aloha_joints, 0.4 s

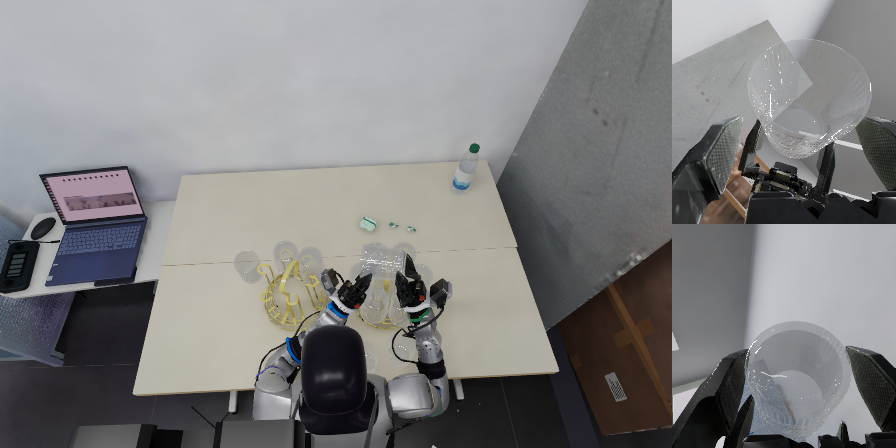R joints -11 -24 -15 -41 94 6 17, 253 -153 366, 50 32 80, 86 -30 -42, 70. L joints -40 9 -43 -24 -93 -11 -2, 257 -89 338, 41 -62 67, -69 27 67, 81. Camera -129 -6 1128, 55 -1 -83, -6 -100 -3
[-0.704, 0.165, -0.747, -0.415, -1.620, -0.201, -0.035, 0.99, -0.188, -0.413, -0.257, -0.723, 1.633, 0.099, 0.288, 0.85]

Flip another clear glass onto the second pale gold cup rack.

[-0.495, 0.392, -0.723, -0.589, -1.610, -0.190, -0.145, 1.00, -0.207, -0.449, -0.260, -0.714, 1.633, 0.111, 0.278, 0.68]
